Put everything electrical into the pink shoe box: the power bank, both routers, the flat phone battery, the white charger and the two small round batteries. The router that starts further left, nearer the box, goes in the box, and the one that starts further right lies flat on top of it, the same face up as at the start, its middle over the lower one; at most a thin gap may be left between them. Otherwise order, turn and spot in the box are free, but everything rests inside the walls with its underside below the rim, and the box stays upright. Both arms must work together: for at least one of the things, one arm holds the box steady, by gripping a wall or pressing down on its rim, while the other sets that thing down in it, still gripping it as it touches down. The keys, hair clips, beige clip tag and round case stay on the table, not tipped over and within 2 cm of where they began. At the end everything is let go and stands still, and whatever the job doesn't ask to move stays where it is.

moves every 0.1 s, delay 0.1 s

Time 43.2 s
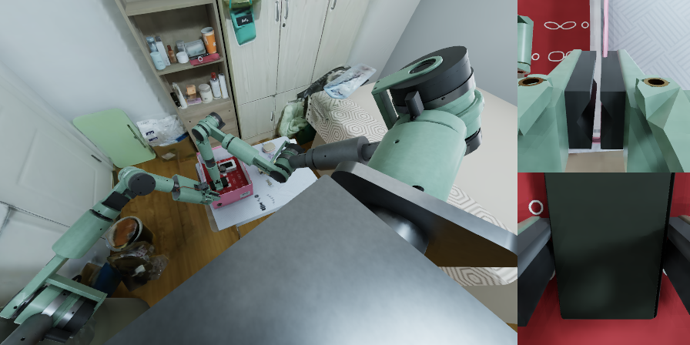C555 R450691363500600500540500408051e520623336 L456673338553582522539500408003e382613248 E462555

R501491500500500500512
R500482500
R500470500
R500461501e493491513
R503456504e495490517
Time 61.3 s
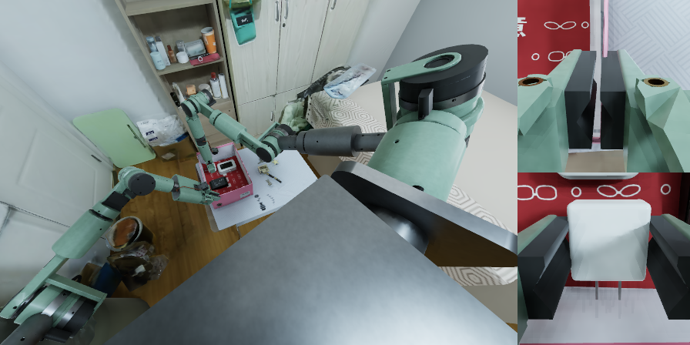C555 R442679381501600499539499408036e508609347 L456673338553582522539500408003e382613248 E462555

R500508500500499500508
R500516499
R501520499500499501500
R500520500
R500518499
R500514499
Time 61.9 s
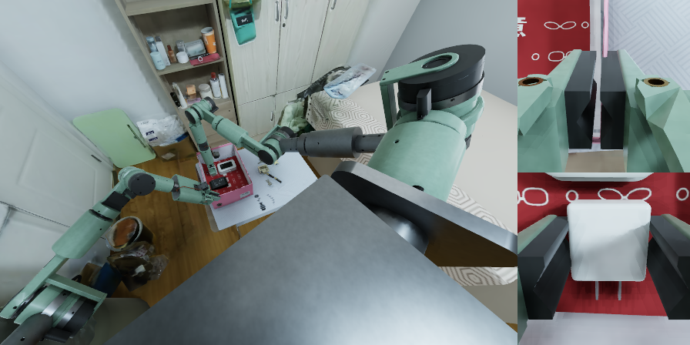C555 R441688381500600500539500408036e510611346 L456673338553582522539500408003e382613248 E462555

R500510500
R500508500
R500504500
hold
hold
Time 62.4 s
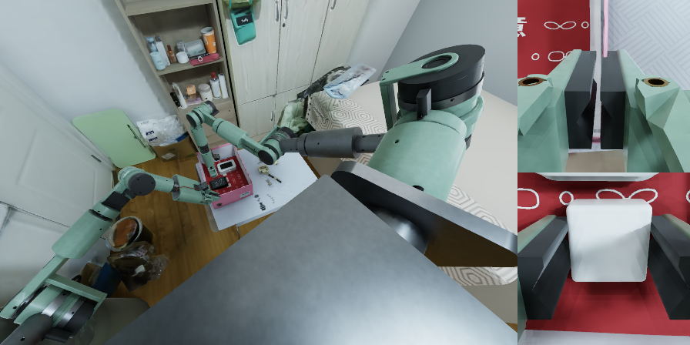C555 R441690381500600500540500408036e510611346 L456673338553582522539500408003e382613248 E462555

hold
hold
R500501500500500500516
R500501500500500500516
R501492500500500500512
R500481500
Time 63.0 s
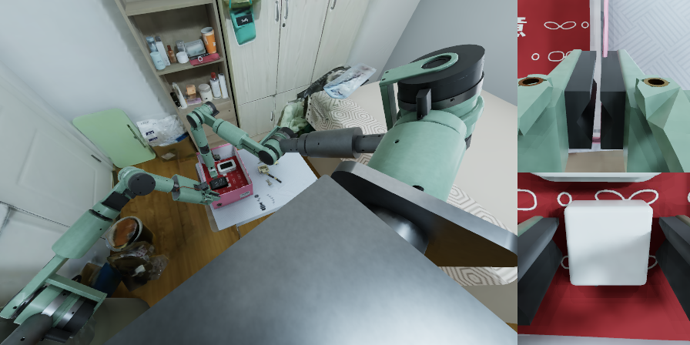C555 R441690380500600500540500408049e510611346 L456673338553582522539500408003e382613248 E462555

R500470500
R499462500
R505458500
R511457501
R523469501500489500500
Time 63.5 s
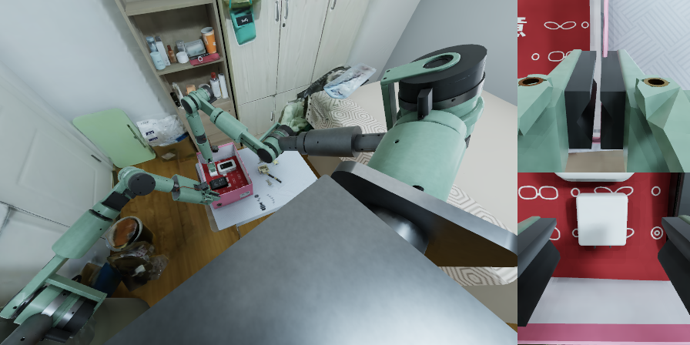C555 R443673380500600500540500408050e510610348 L456673338553582522539500408003e382613248 E462555

R533479501500478500500
R543491501500472499500
R546499501500469499500
R546502501500468499500
R543501501500467500500
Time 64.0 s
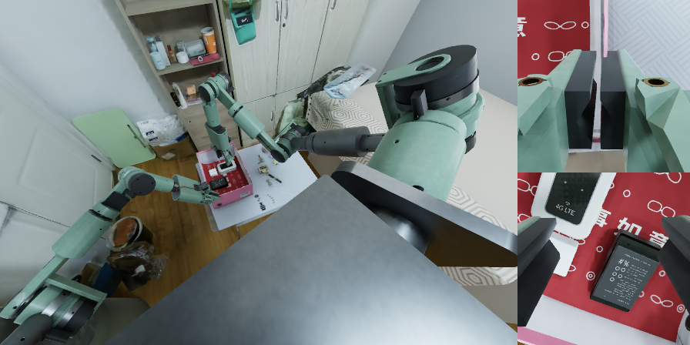C555 R464664381500600500581500442050e525617354 L456673338553582522539500408003e382613248 E462555

R540502501500467500500
R540502502500468500500
R539502502500467499500
R538503501500467499500
R539504501500467500500
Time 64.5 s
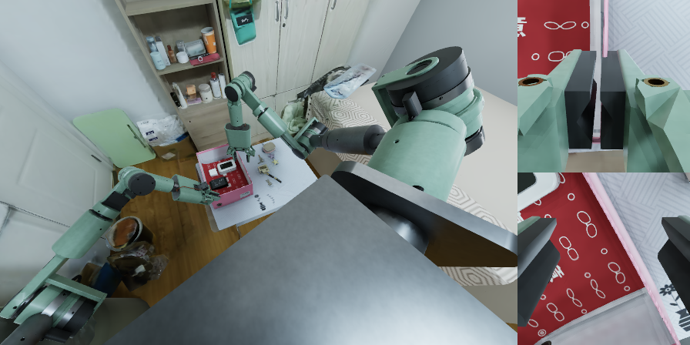C555 R484665381500600500600500503050e546622363 L456673338553582522539500408003e382613248 E462555

R539505502500467500500
R540507502500468500500
R541509501500468500500
R542514501500469499500
R541518501500470499500e549500501
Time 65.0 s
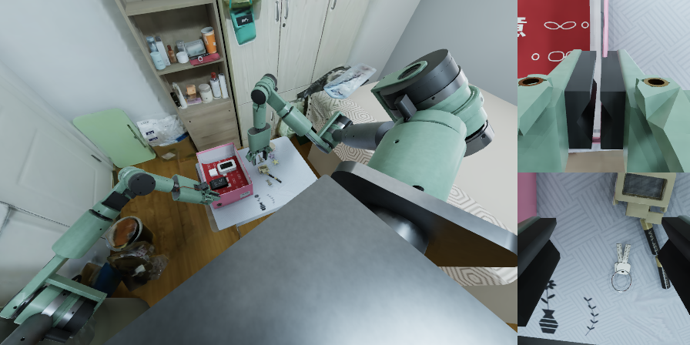C555 R503668382500600500582500557050e567623368 L456673338553582522539500408003e382613248 E462555

R529525501500476500500e540502496
R518531500500482500500
R509526500500490500500
R504520500
R500510500
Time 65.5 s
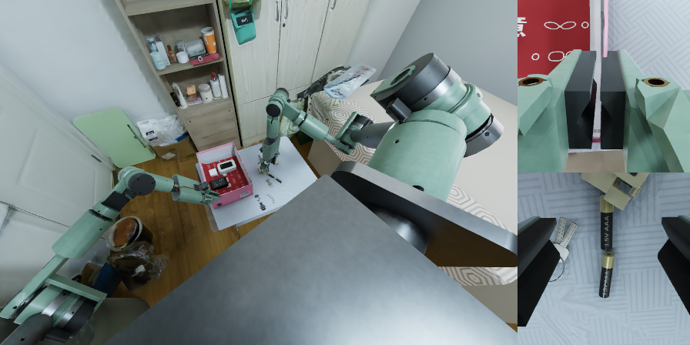C555 R514681382500600500558500581050e584624367 L456673338553582522539500408003e382613248 E462555

R501503500
hold
hold
R503506498500500500472
R506512496500501500472
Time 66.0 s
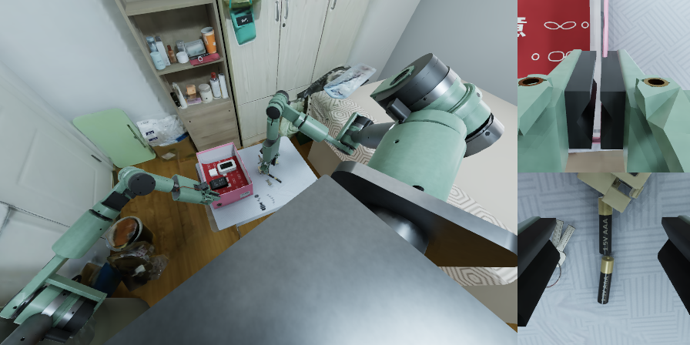C555 R514683382500600500559500581042e585624366 L456673338553582522539500408003e382613248 E462555

R506519496500501499480
R504523496
R502520498500500500505
R501517499
R500513500
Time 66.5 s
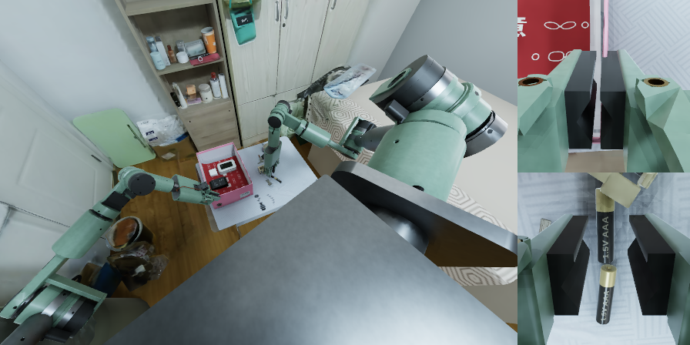C555 R516693380500600500559500581020e588626362 L456673338553582522539500408003e382613248 E462555

R500510500
R500504500
hold
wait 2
R500501499500500500495
R499502499500500500495
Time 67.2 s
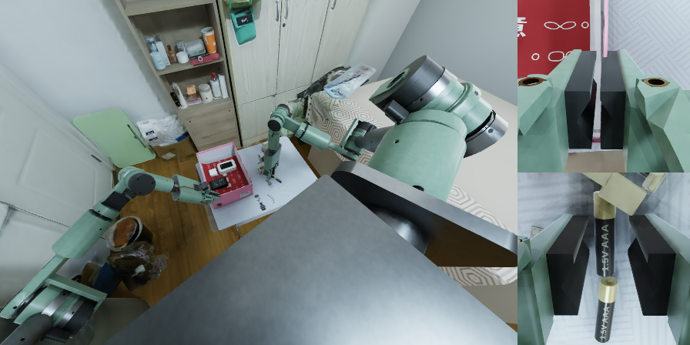C555 R516695380500600500559500581020e589627361 L456673338553582522539500408003e382613248 E462555

R500502499500500500495
R499501499500500500493
R499501499500500500493
R500501499500500500495
R500500500500500500495
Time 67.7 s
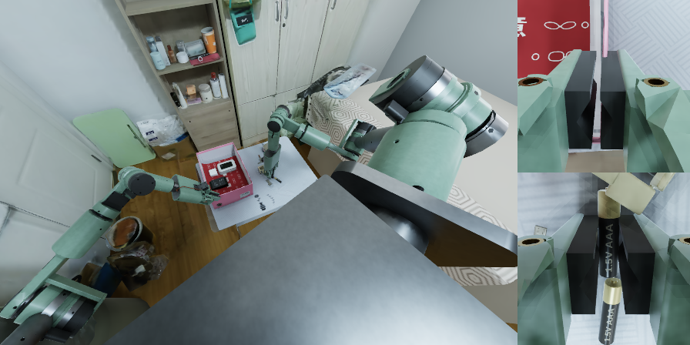C555 R516696380500600500559500581009e588627361 L456673338553582522539500408003e382613248 E462555

R500500500500500500495
R500494500500500500495
R500487500500500500506
R499478500
R498472500
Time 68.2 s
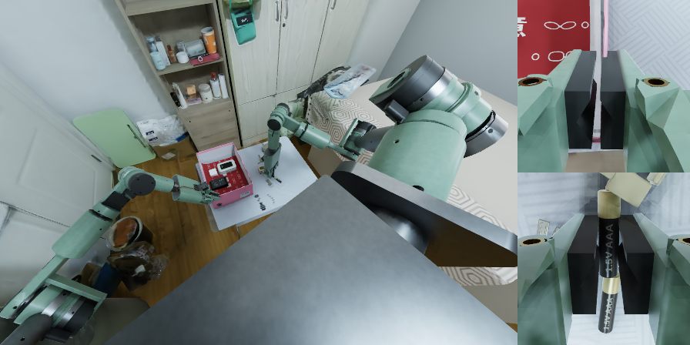C555 R516692380501600500559500581009e587626362 L456673338553582522539500408003e382613248 E462555

R490465500500492500500
R484461499500486500500
R471458498500479501500
R461458496500474500500
R452460495500471500500
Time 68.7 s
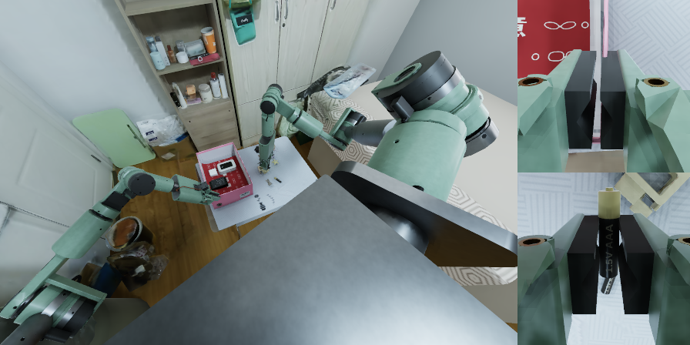C555 R505671379501600500532500595009e573620372 L456673338553582522539500408003e382613248 E462555

R447463494500468501500
R446474494500470501500
R447484494500473501500
R453497494500478500500
R461507496500483500500e468495493
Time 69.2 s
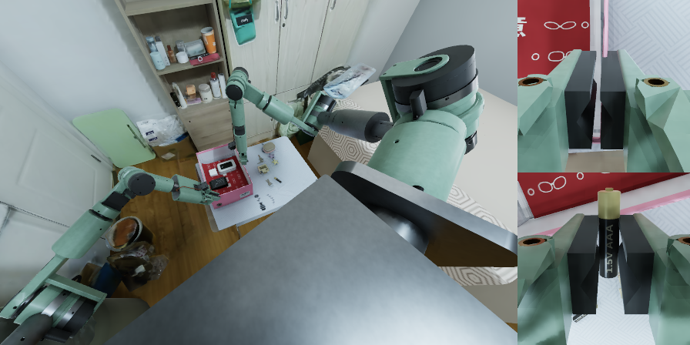C555 R478660376500600500480500598009e548612378 L456673338553582522539500408003e382613248 E462555

R472521496500484500500e482503489
R480531497500486501500
R490532498500493500500
R497531499500498500500
R500524499
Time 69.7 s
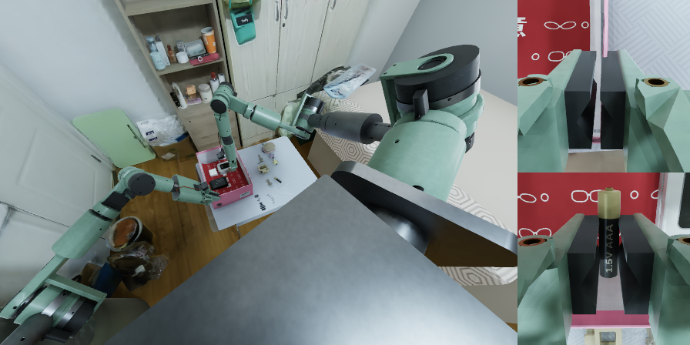C555 R469673375500600500462500592009e542612375 L456673338553582522539500408003e382613248 E462555

R501518499
R500510499
R500503500
hold
hold
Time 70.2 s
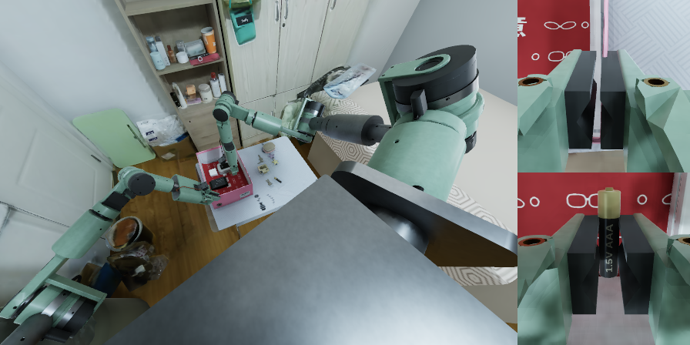C555 R469679374500600500461500592009e544615373 L456673338553582522539500408003e382613248 E462555

R500508499500499500508
R500516498
R501520498
R500519499
R500517500
R500514499
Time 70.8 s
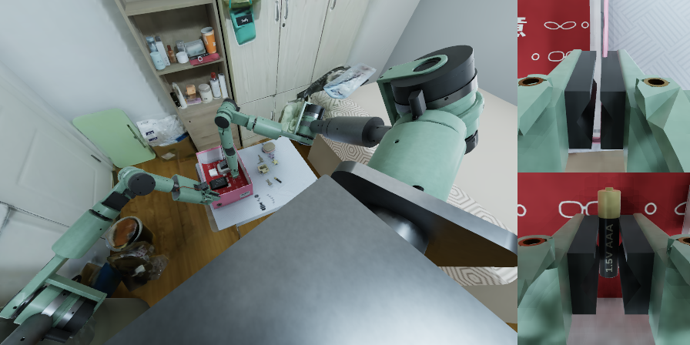C555 R469688374500600500461500592009e545617371 L456673338553582522539500408003e382613248 E462555

R500510499
R501507500
R500504500
hold
hold
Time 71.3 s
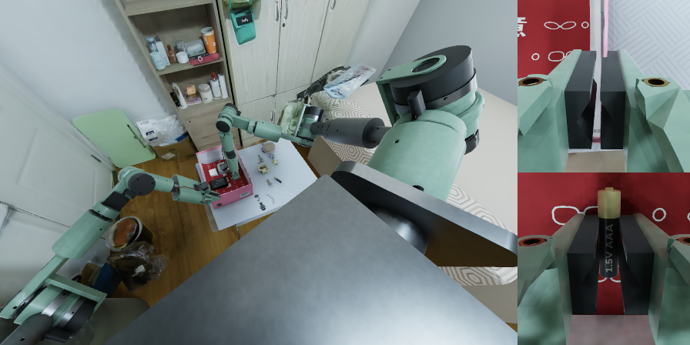C555 R469691374500600500461500592009e545618370 L456673338553582522539500408003e382613248 E462555

hold
hold
R500500500500500499516
R500499500500500499516
R500490500500500500513
R500481500
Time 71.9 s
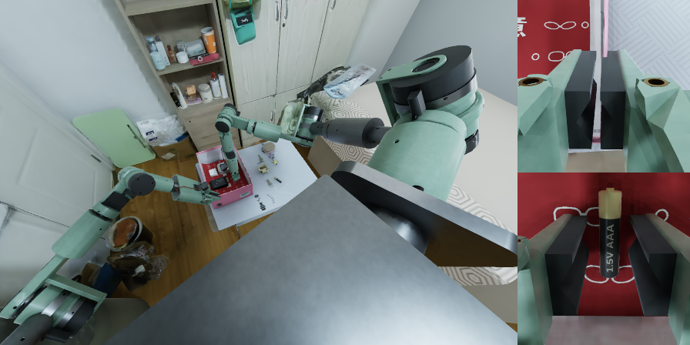C555 R470690374501600500460501592022e545617371 L456673338553582522539500408003e382613248 E462555

R500469500
R500461501
R502455501
R505452501
R515461501500508500500
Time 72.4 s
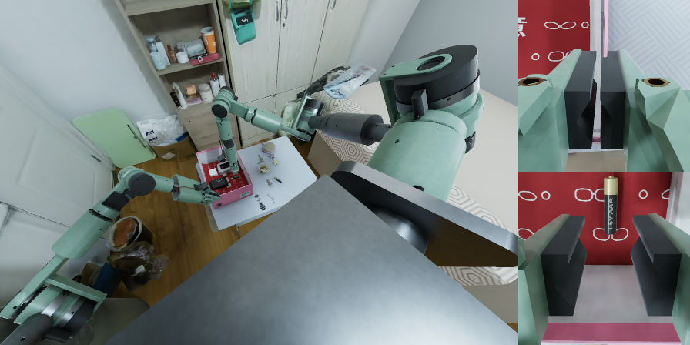C555 R471669374501600500460501592023e544614375 L456673338553582522539500408003e382613248 E462555

R525472501500514500500
R539487501500519500500e525513496
R548497501500525500500e534519492
R553505500499530499500
R557509501500533499500
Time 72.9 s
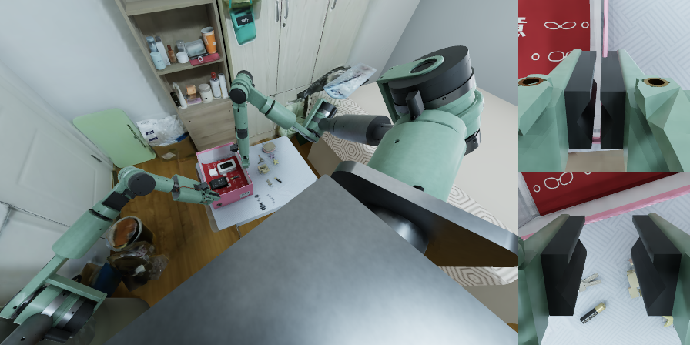C555 R488662374500600500495500600023e554616374 L456673338553582522539500408003e382613248 E462555

R558514501500533499500
R557516500500533499500
R552518500500529499500
R546520499499524499500
R530525499499518500500
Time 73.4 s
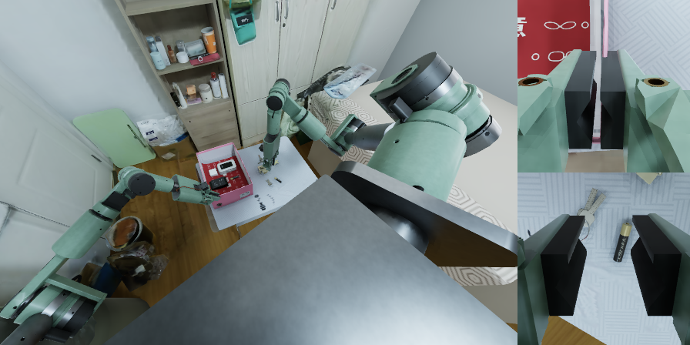C555 R519670375501600500555500583023e580626364 L456673338553582522539500408003e382613248 E462555

R519531499500514500500
R509527499500508499500
R504521499
R500510499
R501503499
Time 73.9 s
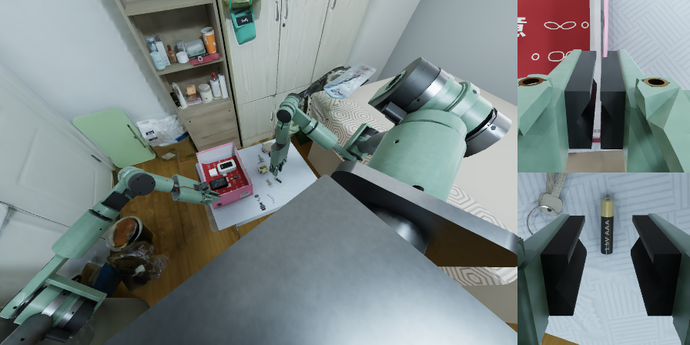C555 R524681375501600500566499575023e590629357 L456673338553582522539500408003e382613248 E462555

hold
hold
R502508497
R504515495500501500500
R505520495
R504524497499501501500
